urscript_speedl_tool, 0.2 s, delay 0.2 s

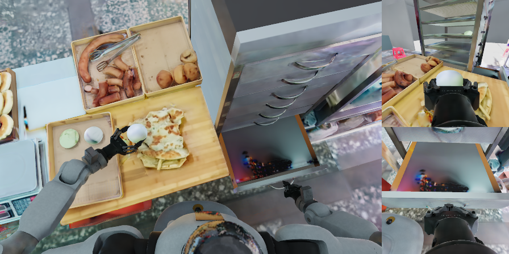R 464 1371 159, -14 82 55, 97 -1 25, 0. L -218 1080 330, 68 34 64, 69 -1 -72, 77. Camera 1241, 0 95 31, 100 0 0

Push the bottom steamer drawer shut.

speedl(in_tool([0.120, -0.001, 0.093, 0.00, 0.00, 0.00]), a=5) # right
rq_move(255) # right
speedl(in_tool([-0.066, -0.078, -0.106, 0.27, -0.14, -0.09]), a=5) # left
rq_move(64) # left
